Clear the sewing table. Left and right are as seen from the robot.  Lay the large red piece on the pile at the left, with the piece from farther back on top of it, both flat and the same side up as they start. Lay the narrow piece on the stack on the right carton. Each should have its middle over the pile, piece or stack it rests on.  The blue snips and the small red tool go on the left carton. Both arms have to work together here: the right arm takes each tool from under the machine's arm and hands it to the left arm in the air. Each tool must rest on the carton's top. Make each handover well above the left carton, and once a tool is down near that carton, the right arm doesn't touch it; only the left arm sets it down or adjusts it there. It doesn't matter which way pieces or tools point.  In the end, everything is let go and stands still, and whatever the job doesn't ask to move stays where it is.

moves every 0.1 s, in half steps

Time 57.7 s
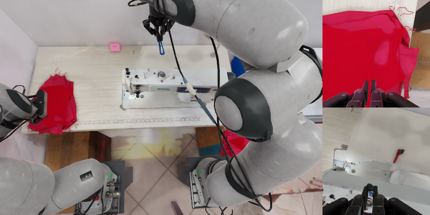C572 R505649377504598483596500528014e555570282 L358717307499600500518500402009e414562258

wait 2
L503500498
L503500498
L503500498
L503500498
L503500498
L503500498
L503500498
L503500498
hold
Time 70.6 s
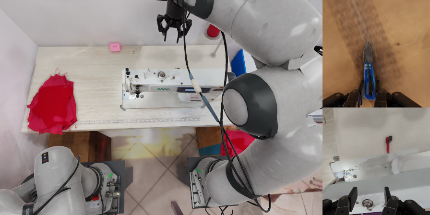C572 R521654379496597477599501486052e560570283 L358783214502600502596499471021e359616205

R593648549509480499500 L497492490
R564670541503484498500 L496492498
R543686537499486498500 L497492499
R530692533499488498500 L499494498
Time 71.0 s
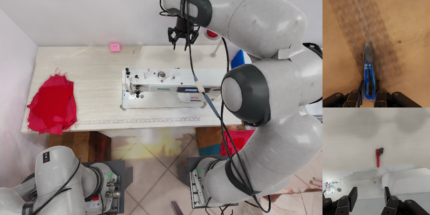C572 R532677385497597477600501492052e562574289 L357783213501600500596499471021e358616207

R525692534497488499500 L502494496
R524686532497490499500 L503496498
R523676530497490499500 L507498500
R516660526499492498500 L507498503
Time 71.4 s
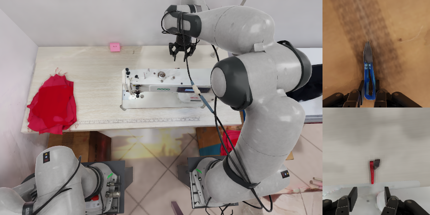C572 R536704386498596473600500495052e561585300 L357782213501600500596499472021e358615207

R506646522500494500500 L507498503
R499616517496494500500 L504498502
R496590516491496501500
R495554519494496501500
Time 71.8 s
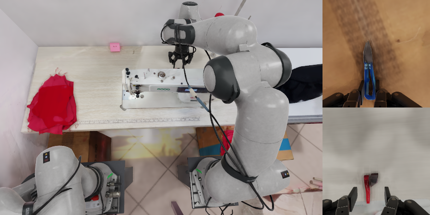C572 R536721387499595470600500497052e560594306 L358782213502600500596498471021e358615207

R497528518
R497510511
R497502507
R498500504
